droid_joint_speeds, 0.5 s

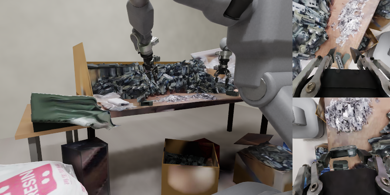R joints -117 -49 54 88 47 -9 -50, 487 -299 88, -1 9 -100, 99 11 0, 80. L joints 105 17 -57 -109 -51 19 33, 468 286 148, 37 -40 -84, -90 -38 -22, 43. Camera -499 775 262, 89 -41 -20, -42 -91 0

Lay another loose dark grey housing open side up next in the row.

[-0.13, 0.07, -0.12, -0.05, -0.08, -0.07, 0.16, 0.56, 0.22, 0.03, -0.02, 0.26, -0.55, 0.34, -0.26, 0.50]
